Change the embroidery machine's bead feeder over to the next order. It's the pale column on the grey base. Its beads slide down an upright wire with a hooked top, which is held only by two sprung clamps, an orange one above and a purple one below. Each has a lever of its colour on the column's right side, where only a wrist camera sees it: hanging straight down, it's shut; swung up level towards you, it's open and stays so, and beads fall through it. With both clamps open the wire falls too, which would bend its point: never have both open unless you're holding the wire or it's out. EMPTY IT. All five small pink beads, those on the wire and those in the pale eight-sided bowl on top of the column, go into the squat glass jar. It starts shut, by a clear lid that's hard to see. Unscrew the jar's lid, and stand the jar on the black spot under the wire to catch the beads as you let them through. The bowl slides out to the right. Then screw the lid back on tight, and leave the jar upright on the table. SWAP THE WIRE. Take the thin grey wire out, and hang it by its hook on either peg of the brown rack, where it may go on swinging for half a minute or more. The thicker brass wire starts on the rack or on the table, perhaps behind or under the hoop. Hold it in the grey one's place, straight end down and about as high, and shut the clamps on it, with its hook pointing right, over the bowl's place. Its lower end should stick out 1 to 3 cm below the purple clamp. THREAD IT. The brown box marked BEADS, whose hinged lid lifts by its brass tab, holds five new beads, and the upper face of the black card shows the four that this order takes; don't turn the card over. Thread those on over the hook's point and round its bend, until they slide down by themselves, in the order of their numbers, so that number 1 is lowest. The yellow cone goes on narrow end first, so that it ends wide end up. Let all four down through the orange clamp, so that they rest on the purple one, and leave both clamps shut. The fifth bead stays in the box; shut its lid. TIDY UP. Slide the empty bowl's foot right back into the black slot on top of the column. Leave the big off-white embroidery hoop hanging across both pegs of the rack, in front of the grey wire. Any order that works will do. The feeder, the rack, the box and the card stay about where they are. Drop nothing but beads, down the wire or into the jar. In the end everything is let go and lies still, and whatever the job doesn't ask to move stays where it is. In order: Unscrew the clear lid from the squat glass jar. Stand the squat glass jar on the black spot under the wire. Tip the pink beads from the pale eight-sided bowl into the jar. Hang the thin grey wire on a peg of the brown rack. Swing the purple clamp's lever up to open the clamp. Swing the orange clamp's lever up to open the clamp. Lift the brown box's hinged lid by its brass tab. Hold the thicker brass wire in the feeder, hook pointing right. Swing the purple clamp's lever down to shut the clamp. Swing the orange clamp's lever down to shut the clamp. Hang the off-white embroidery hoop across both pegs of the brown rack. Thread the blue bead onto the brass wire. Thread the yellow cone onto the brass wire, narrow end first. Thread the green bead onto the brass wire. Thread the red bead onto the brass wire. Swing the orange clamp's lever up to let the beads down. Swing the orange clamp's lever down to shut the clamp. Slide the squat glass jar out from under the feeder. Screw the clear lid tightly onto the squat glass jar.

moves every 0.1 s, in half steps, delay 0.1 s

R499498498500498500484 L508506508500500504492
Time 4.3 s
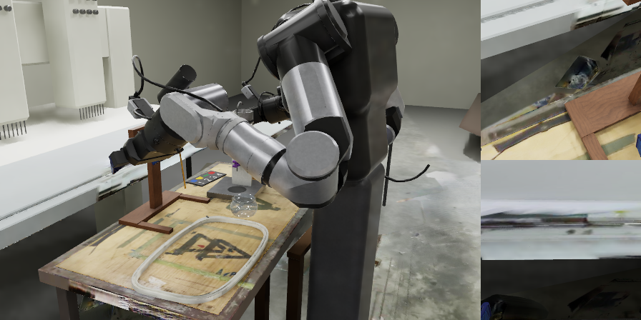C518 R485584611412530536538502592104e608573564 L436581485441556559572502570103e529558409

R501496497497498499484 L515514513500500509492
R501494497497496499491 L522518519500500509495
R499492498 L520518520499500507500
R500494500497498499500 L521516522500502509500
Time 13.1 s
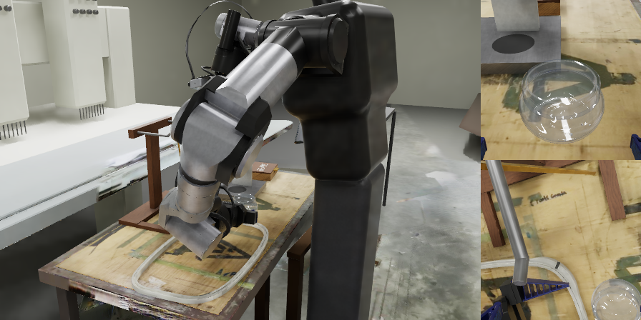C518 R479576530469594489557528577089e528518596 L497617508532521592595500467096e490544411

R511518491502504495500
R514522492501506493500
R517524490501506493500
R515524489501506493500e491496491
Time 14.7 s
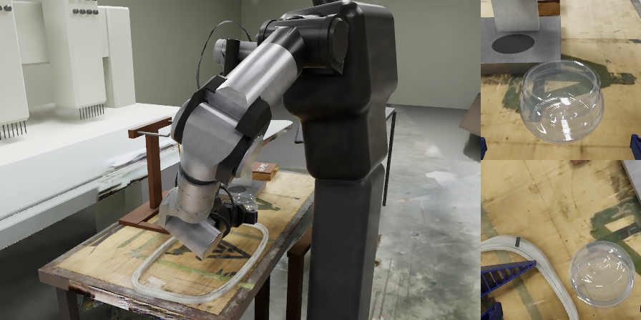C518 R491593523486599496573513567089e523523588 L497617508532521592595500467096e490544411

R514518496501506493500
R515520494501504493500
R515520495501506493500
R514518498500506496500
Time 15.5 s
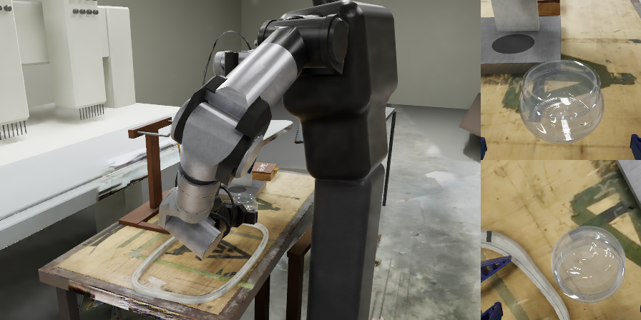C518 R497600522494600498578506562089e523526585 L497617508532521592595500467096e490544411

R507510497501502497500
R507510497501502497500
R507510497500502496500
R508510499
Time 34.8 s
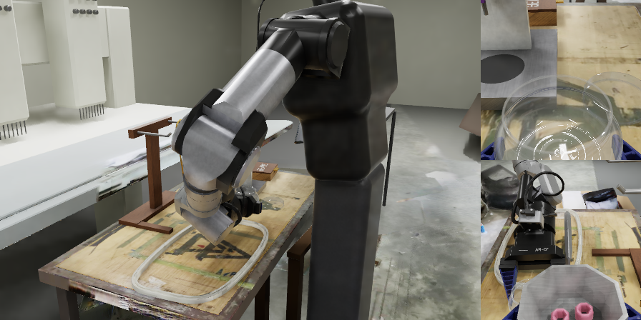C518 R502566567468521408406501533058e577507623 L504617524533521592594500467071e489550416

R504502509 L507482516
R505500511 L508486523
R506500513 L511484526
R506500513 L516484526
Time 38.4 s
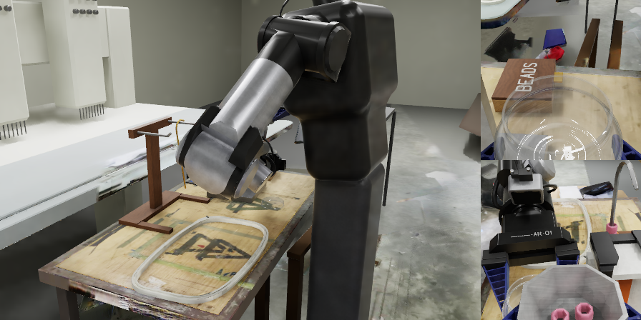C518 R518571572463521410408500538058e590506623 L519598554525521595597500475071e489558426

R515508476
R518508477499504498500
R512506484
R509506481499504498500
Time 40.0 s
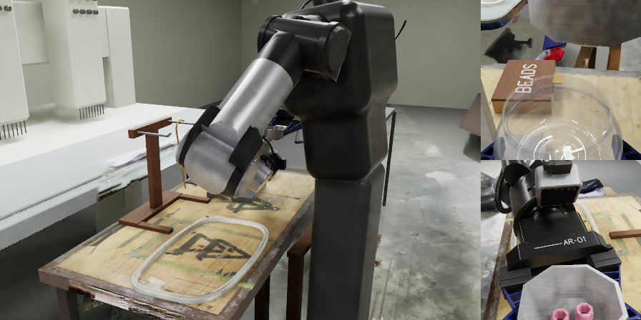C518 R525577554452521415413500549058e598505622 L520598554525520595597500475071e489558426

R506502480500504500500
R503504483
R506502484500504500500
R505502487
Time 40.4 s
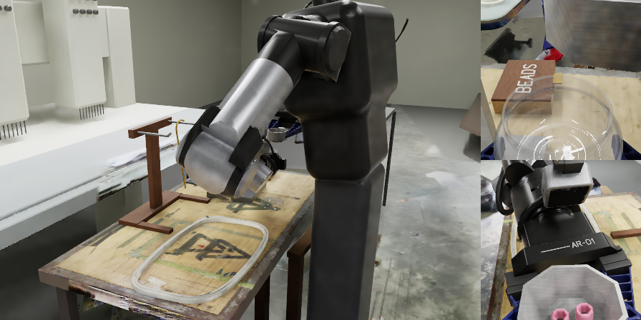C518 R526578550450522416414500551058e599505621 L520598554525520595597500475071e489559426

R505500487497504499500
R502502490
R504500489
R501500488500502500500
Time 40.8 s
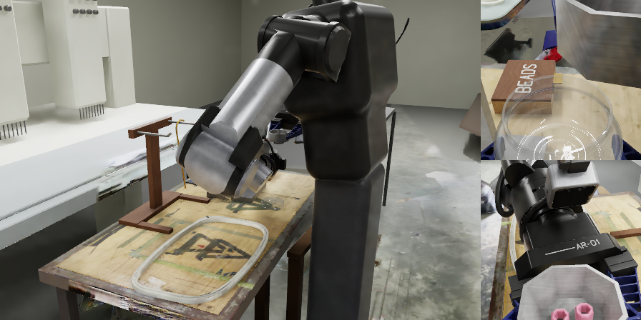C518 R527579548448521417415501553058e600506621 L520598554525520595597500475071e489559426

R501500488
R504500489
R504500489501502502500
R501500488
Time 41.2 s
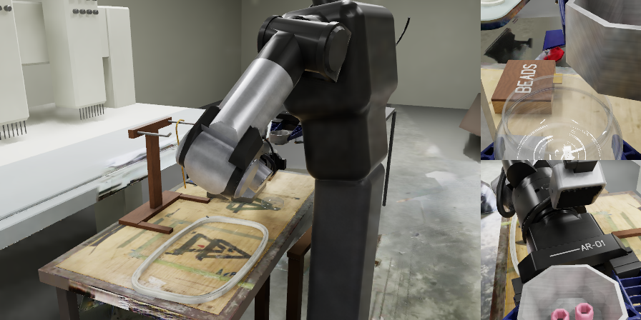C518 R527579546447522418416501554058e601506621 L520598554525520595597500475071e489559426

R501500488500502500500
R502500490500504500500
R503500488
R504500489
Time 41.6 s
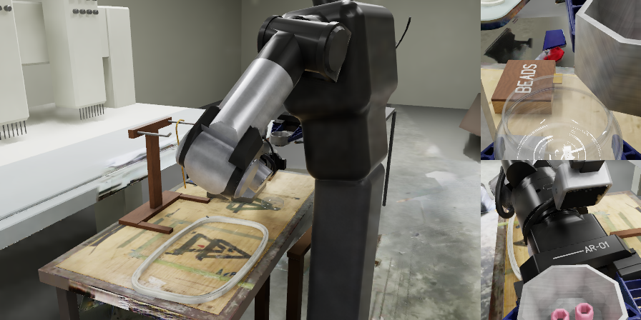C518 R527579544445522419417500556058e601507621 L520598554525520595597500475071e489559426

R501498493
R500498496
hold
hold
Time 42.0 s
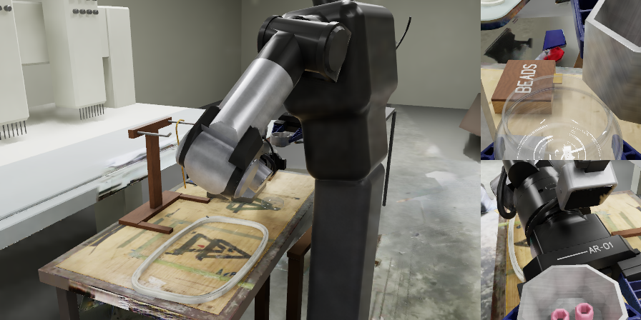C518 R528580543445522419417500556058e601507621 L520598554525520595597500475071e489559426

R500496500490500487500
R502494499482500473500
R500494500481500471500
R500496500481500471500
R500496500478498470500
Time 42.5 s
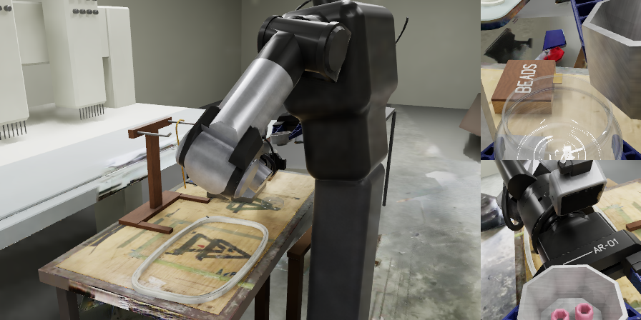C518 R528578543448521417420523556058e599507622 L520598554525520595597500475071e489559426

R501496502478498470500
R501498502480500470500e492512501
R499498503480500470500e495514502
R496496502478500470500
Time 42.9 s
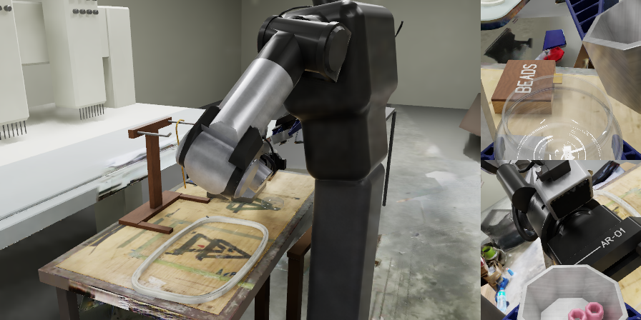C518 R528578543453519414428549549058e596508622 L520598554525520595597500475071e489559426

R497498503478498470500
R497498503480498470500
R495500504480500470500
R495500504480500470500
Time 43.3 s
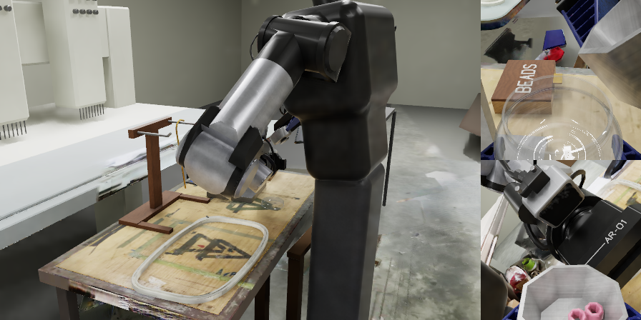C518 R527577544457514411442572539058e593511623 L520598554525520595597500475071e489559426

R496500506480500470500e489522500
R494500507478500470500e491526500
R494500505478500470500
R492500506480500470500
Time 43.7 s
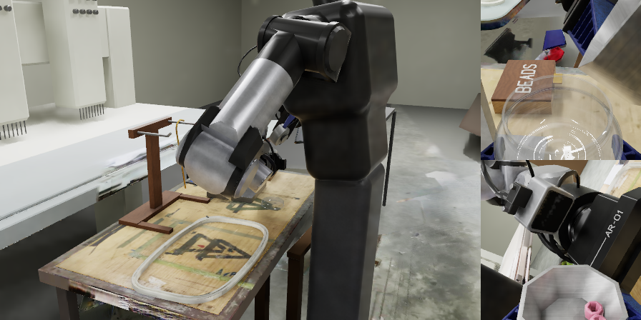C518 R526576544460509409461588526058e589515623 L520598554525520595597500475071e489559426

R492500508480500470500
R492502508477500469500
R492502508477500469500
R492502508480500470500e492528497
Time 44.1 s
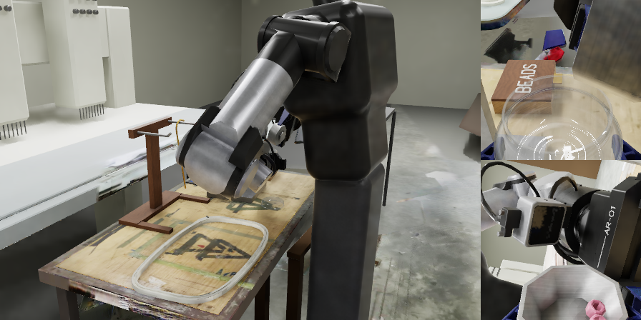C518 R525576545462503408483598511058e585519623 L520598554525520595597500475071e489559426

R492502508480500470500e496528495
R490502507478500470500
R490502507477500469500
R492506508479500468500
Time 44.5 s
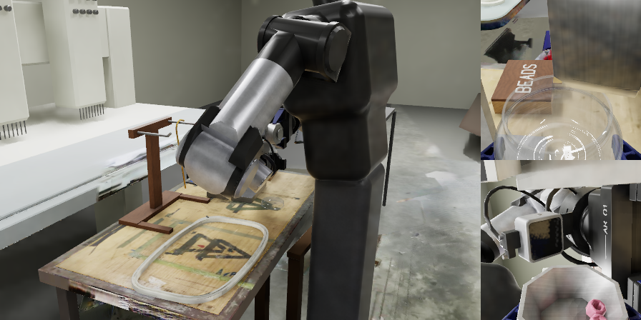C518 R523576547462497408506600494058e582524622 L520598554525520595597500475071e489559426

R491506509480500470500
R491504509480500470500
R491504509479500468500e499530492
R491506509477500469500e502532490
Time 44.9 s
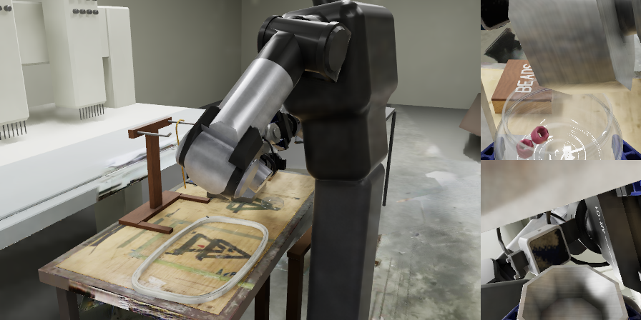C518 R521577548460492409529593479058e579528621 L520598554525521595597500475071e489559426

R491506509478500470500
R490506507481500471500
R492506508481500471500
R495504504486500478500
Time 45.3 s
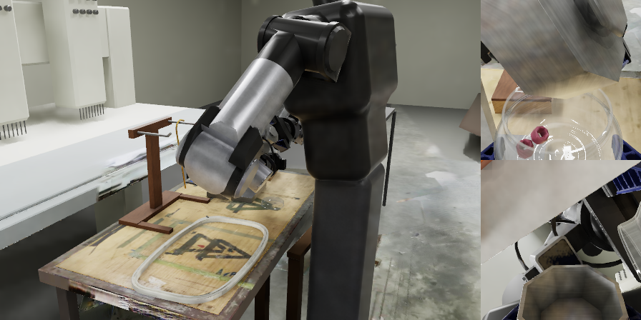C518 R518578550458486410548581465058e578533619 L520598554525521595597500475071e489559426

R497504503492500486500e511516495
R499502503495500494500e512512497
hold
hold
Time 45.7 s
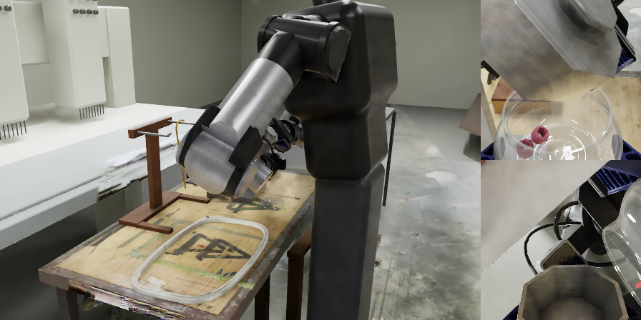C518 R518578550457485411555574461058e579536618 L520598554525520595597500475071e489559426

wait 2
R502500499504500505500
R504498498507500510500
R505496498513500518500
R506496495518500527500
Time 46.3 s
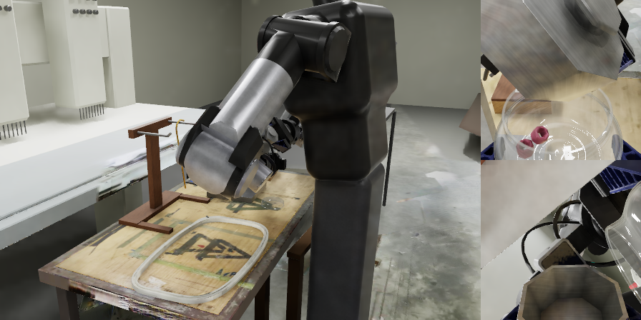C518 R519578550457485411551578463058e579535619 L520598554525520595597500475071e489559426

R508494494522500530500
R508494494523500531500
R508496494523500531500
R506496495523500531500
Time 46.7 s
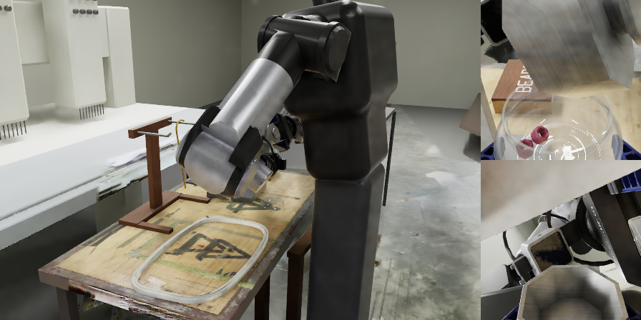C518 R521577548460490409532592476058e582532620 L519598554525521595597500475071e489559426

R506496495523500531500
R506496495523502531500e526482504
R506496495523502531500e528484503
R506496495523500531500
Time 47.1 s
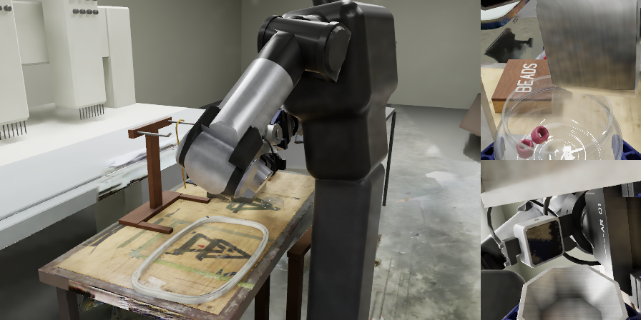C518 R523577547462496408509599492058e586528621 L519598554525521595597500475071e489559426

R506498495523500531500
R509498496523500531500
R509498496518500525500 L493512499498496501490
R505498496513500518500 L487522495496492502490
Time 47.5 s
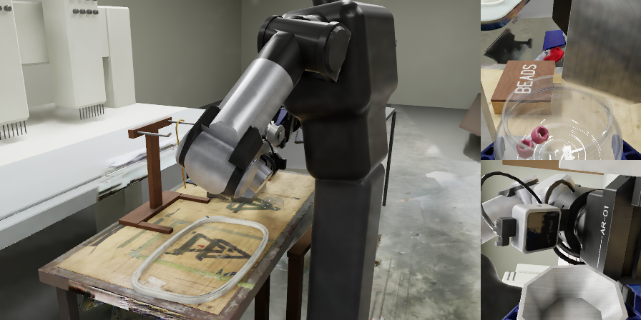C518 R524576546462502408487599508058e590524622 L520598554525520595597500475071e490559425

R505500496512500517500 L482530493496488502490
R505500498511500515500 L482524495498490501490
R504500500509500511500 L482524495498492501490
R502500499509500509500 L480524494498492501490
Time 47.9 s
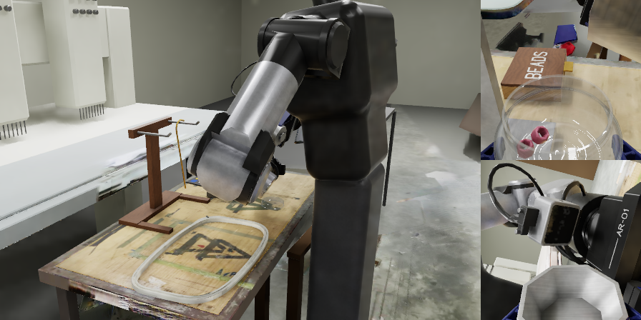C518 R525576545461505408475596516058e592522622 L517603553519522596598500481071e495561424

R502500499507500510500 L481528491500490500490
R504500498507500510500 L481528491500490500490
R504500500508500508500 L481530491498490501490
R504500498506500508500 L480528494498492501490
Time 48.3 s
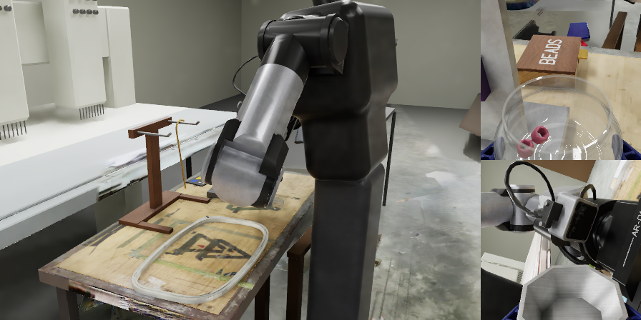C518 R525576545461507408469593520058e593521622 L514607551513522597599500487071e501563422

R502500499507500510500 L482528493500492500490
R502500504508500512500 L477526493500492500490
R500498509510500513500 L477526493500492500490
R500498511509498511500 L476526495500492500490
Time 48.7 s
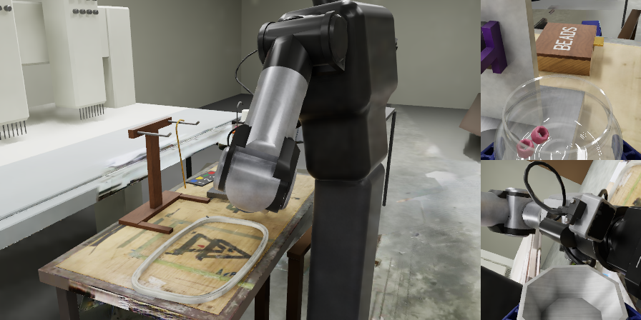C518 R526576545460508409462589525058e594520622 L511612550508521597600500492071e506565422

R500498511508498512500 L476526495500492500490
R499496512508498514500 L476526495500492500490
R500500509506500508500 L483518497
R498496516506498508500 L483510501
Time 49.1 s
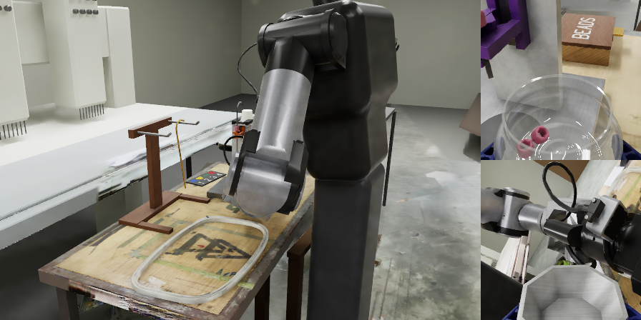C518 R526576547461510409454584529058e595518622 L507616550503520598600500497071e509567423

R495494524508496512500 L479504507
R492494532509496516500 L475502509
R493494529509496516500 L475502509
R493496525508498512500 L479504507
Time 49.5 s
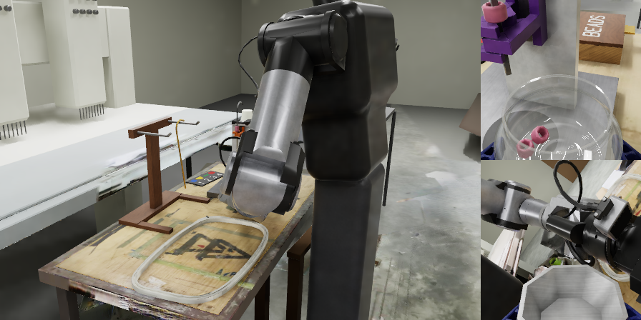C518 R525574551462510408446578531058e595517622 L504617551503520598600500497071e508567424

R493496525508498514500 L481504506
R493496529509496516500 L479504507
R492494532509496516500 L480502509
R491494530509496516500 L480504509
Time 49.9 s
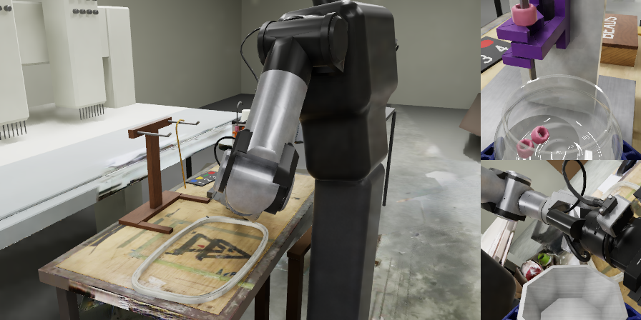C518 R524573556463511408438571533058e595516622 L500617553503520598600500497071e505567426

R495496522508498512500 L485504505
R493496523508498514500 L490504502
R494494527510496517500 L492504501
R491494530511496519500 L490504502
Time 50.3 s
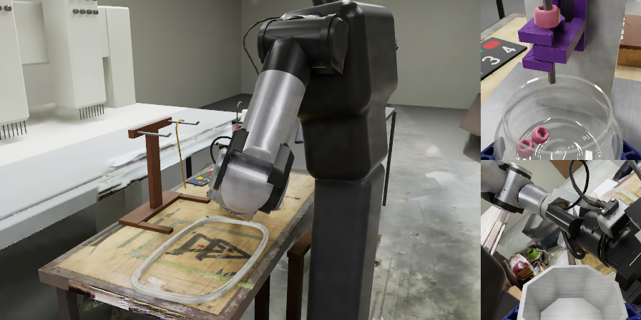C518 R523572561464512407430562535058e594516622 L497617554503520598600500497071e503567428

R492494526509496516500 L493502503
R492494526509496516500 L496502502
R492494526511496519500
R491494528512496521500 L497504499
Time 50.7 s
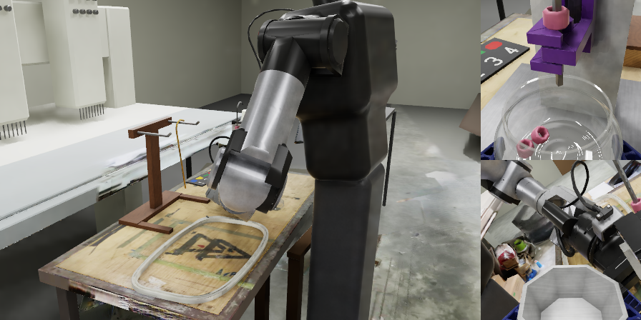C518 R521571566465514407422550537058e594515623 L496617554503520598600500497071e502567428

R494494520508496514500 L497504499
R491494519508496514500
R488494523511496519500
R484492527512496521500
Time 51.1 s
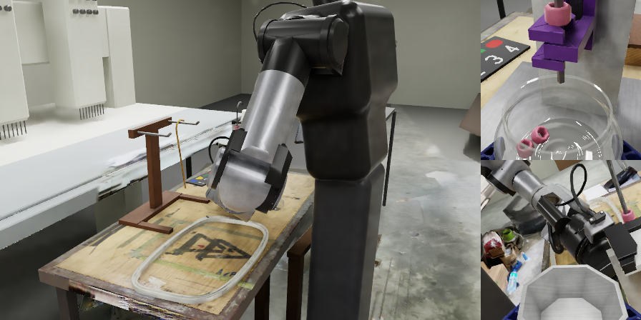C518 R520570570466516407415538537058e593515623 L496618554503521598600500497071e502567428

R489494520508496514500
R486494517508496514500
R482494519510496517500
R478492521511496519500
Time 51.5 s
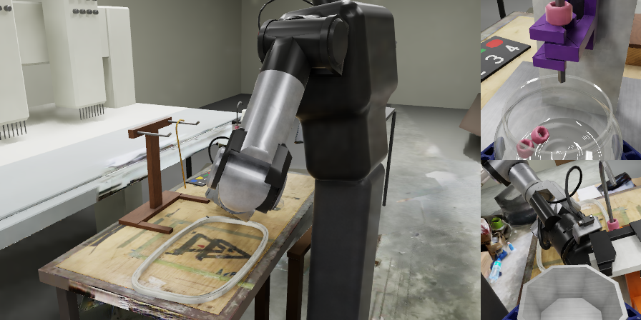C518 R517569574467518407410525537058e591515623 L496618554503521598600500497071e502567428

R480492520509496516500
R479492516508496514500
R477494512506498515500
R477494512506498513500
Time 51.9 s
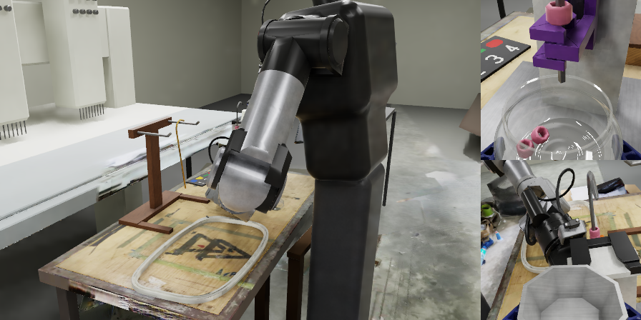C518 R513567578468520408407513535058e589516623 L496618554503521598600500497071e502567428

R481494511507498510500
R481492511507498510500
R482494508504498509500
R485496506503498507500
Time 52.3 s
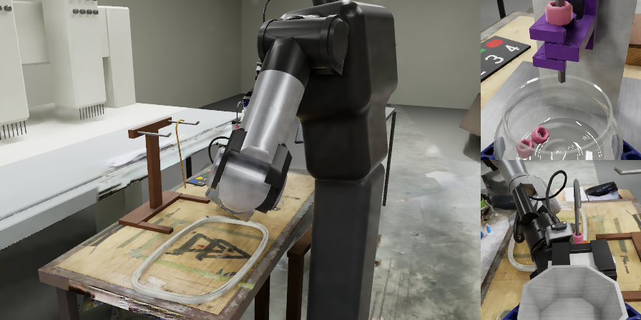C518 R509566580467521408406505534058e587517623 L496618554503521598600500497071e502567428

R489498500
R491498495
R493500490
R493500490
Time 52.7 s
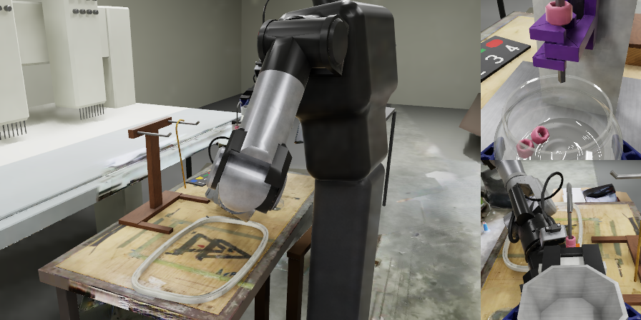C518 R507566579467521408406502534058e585517623 L496618554503521598600500497071e502567428

R494500492501500502500
R494498492
R494498492
R494500492503500501500
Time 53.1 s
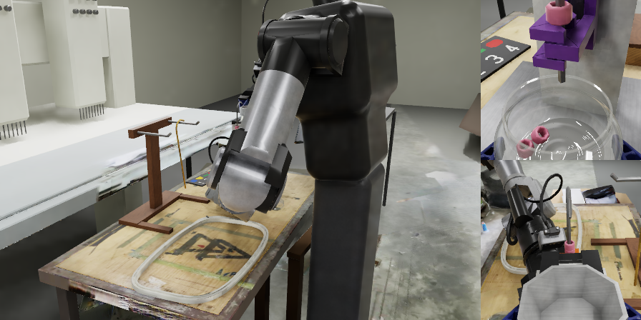C518 R506566578467521408406501534058e585517623 L496618554503521598600500497071e502567428

R494500492
R496498491
R495500494
R495500494
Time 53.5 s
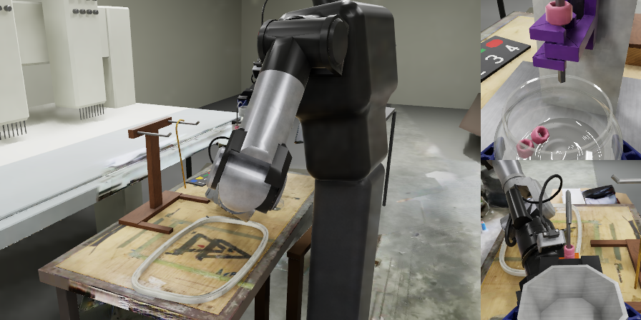C518 R506566576467521408406501533058e585517623 L496618554503521598600500497071e502567428

R497500493
R497498493
hold
hold
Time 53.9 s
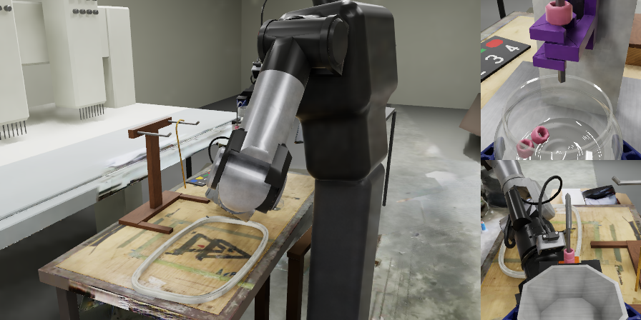C518 R505566574467521408406501533058e585517623 L496618554503521598600500497071e502567428

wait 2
R498500496 L501500502
R497502493
R497502493 L502500505
R497504493 L502502510
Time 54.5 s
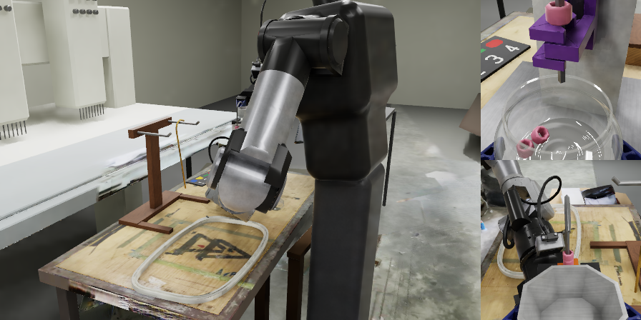C518 R504566573467522408406500534058e585517623 L496618554503521598600500497071e502567429

R497504493 L502502510
R499504494 L502504505
R499504494
R499504492
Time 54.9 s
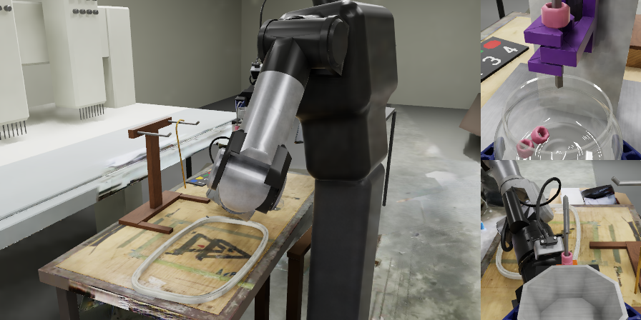C518 R504566572467522408406500534058e585518623 L497618556503521598600500497071e502568430

R498502490
R498502490
R498502490
R497502488
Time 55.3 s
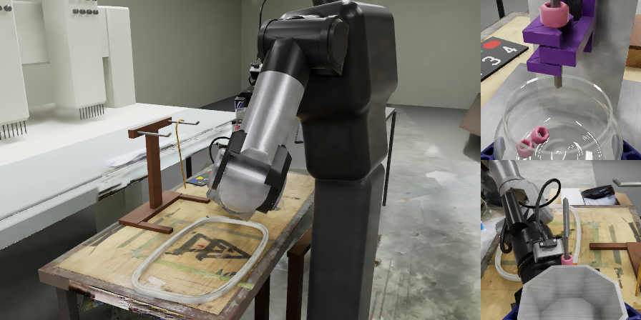C518 R503566571467522408406500534058e584518623 L497618556503521598600500497071e502568430

R497502488
R497502488
R498502490
R498502490
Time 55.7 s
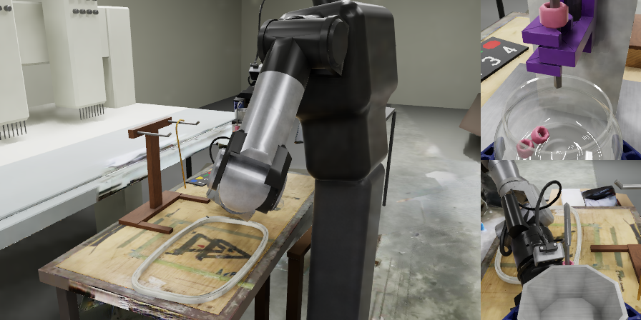C518 R503566569467522408406500534058e584518623 L497618556503521598600500497071e502568430

R498502490
R498502490
R498502490
R498502490
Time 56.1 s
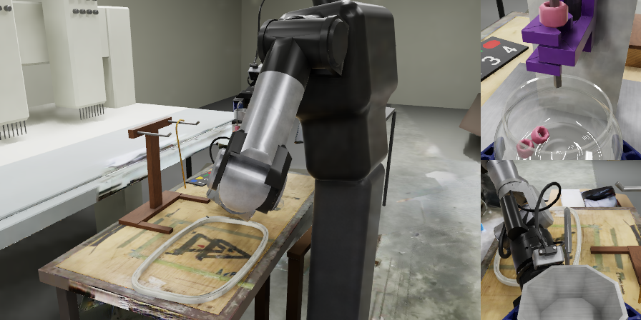C518 R502566567467522408406500534058e584518623 L497618556503521598600500497071e502568430

R497502493
R499500492
R498500490
R497502493
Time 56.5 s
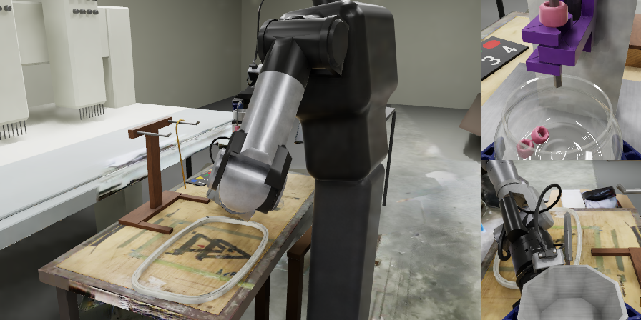C518 R501566566467522408406500534058e584518623 L497618556503521598600500497071e502568430

R498502496
R498502496
hold
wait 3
R499500498500500500523 L500500500500500500521
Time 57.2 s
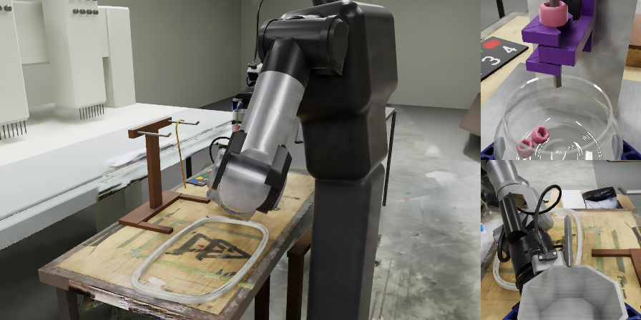C518 R501566565467522408406500534058e583518623 L497618556503521598600500497071e502568430

R500500500500500500523 L500500500500500500521
R502500499500500500515 L500500500500500500518
hold
hold
